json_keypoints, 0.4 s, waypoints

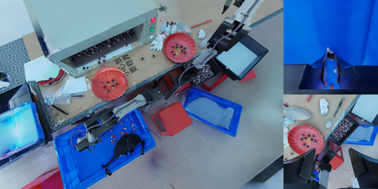R 127 -416 316, 28 -38 -88, -80 -60 0, 87. L -42 652 -193, 6 35 -94, 98 -19 -1, 17. Camera -130 302 798, 22 -13 -97, -50 -86 0
{"right": {"points": [93.2, -371.0, 421.8, 169.6, -384.1, 315.8, 83.9, -448.1, 315.9]}, "left": {"points": [-48.9, 610.5, -80.5, -23.3, 648.7, -192.9, -59.9, 655.9, -192.6]}}

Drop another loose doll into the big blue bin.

{"right": {"points": [93.2, -371.1, 421.9, 169.7, -384.3, 315.8, 83.9, -448.3, 316.0]}, "left": {"points": [-51.0, 611.1, -81.9, -32.0, 651.2, -194.0, -54.9, 655.8, -193.8]}}
